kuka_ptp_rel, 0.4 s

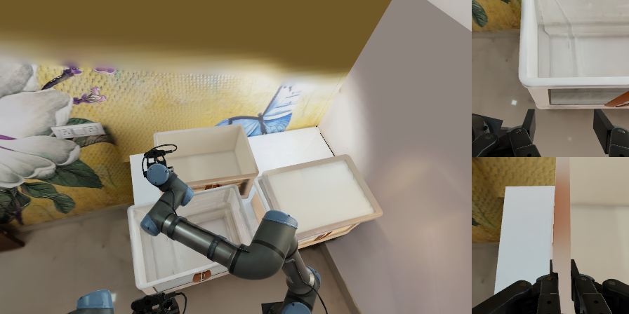R joints -33 -124 -68 -52 66 38, 644 168 274, 56 11 -82, 21 -98 1, 12. L joints -163 -58 -114 -95 123 -85, 89 125 375, 53 11 -84, 21 -98 0, 58. Camera -12 3 1342, 56 -16 -81, -9 -99 13

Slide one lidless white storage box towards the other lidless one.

R: PTP_REL {A1 1.41, A2 -1.34, A3 2.33, A4 -1.54, A5 -0.60, A6 1.38}
R: GRIP(0.0)
L: GRIP(57.8)
